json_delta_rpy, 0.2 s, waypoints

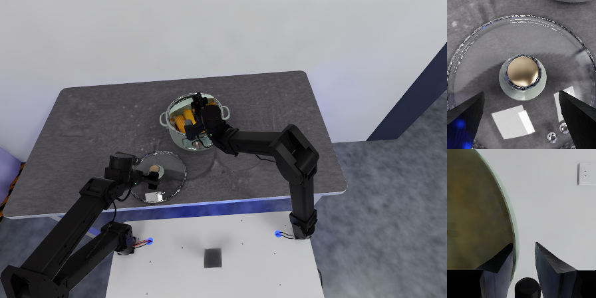R 445 37 240, 92 39 -5, 4 3 100, 20. L 224 234 95, 59 -20 -78, -31 -95 1, 72. Camera -199 -40 860, 55 -2 -83, -7 -100 -3

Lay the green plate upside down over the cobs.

{"right": {"position": {"x": -7.7, "y": -2.2, "z": -3.2}, "rotation": {"roll": -2.7, "pitch": 6.4, "yaw": -0.1}, "grip": 0.49}, "left": {"position": {"x": 23.8, "y": -7.7, "z": -28.0}, "rotation": {"roll": -0.2, "pitch": -0.7, "yaw": 0.0}, "grip": 0.78}}
